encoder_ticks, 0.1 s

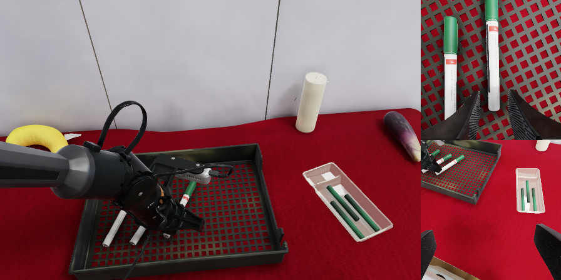R joints 27 11 -28 -1 62 4, 112 -255 250, 66 39 -64, 44 -89 -9, 100. L joints -38 116 -61 15 24 -27, 329 75 40, 29 -13 -95, -41 -91 -1, 27. Camera -16 6 570, 73 -4 -69, -8 -100 -3
2355,2170,1735,2035,2755,2098,100,1620,3362,1357,2222,2319,1743,27

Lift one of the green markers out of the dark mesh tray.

2355,2170,1735,2035,2755,2098,100,1620,3375,1359,2234,2303,1732,26
